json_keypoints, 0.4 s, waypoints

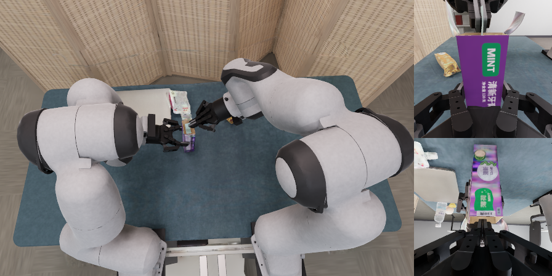R 401 28 204, -12 84 -54, -99 -15 -2, 1. L 396 66 108, 1 -94 -33, -100 -1 -1, 53. Camera -44 -3 1078, 40 -2 -92, -7 -100 -1
{"right": {"points": [415.3, -72.7, 268.0, 412.0, 29.1, 203.7, 391.0, 26.0, 203.4]}, "left": {"points": [395.0, 179.0, 147.0, 359.6, 65.3, 107.4, 432.9, 66.0, 108.0]}}

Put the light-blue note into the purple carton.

{"right": {"points": [414.4, -73.9, 268.0, 419.0, 29.1, 203.8, 382.8, 23.8, 203.3]}, "left": {"points": [394.9, 179.1, 146.9, 359.8, 65.3, 107.4, 432.8, 66.0, 108.0]}}
